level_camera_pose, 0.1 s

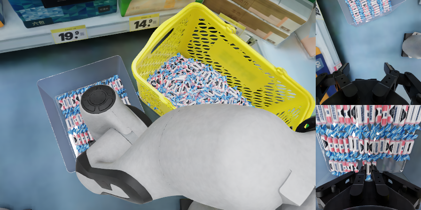R -16 794 73, 8 98 -18, 92 0 40, 10. L -345 514 142, -2 100 -1, 5 0 -100, 85. Camera 830, 16 96 25, 99 -16 0
R496698268508598482592500540010 L414629286498600499505500400085

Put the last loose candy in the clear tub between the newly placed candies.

R496698268508598482592500540000
